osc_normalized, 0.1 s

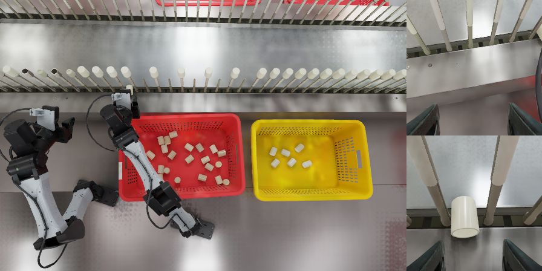R 432 196 86, 81 27 -52, 33 -94 2, 47. L 257 353 191, 75 12 -65, 17 -99 1, 56. Camera 202 -146 1081, 18 0 -98, 32 -95 6

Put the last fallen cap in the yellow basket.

[0.021, -0.001, -0.009, 0.000, 0.000, 0.000, 0.05, 0.000, 0.000, 0.000, 0.000, 0.000, 0.000, -0.15]
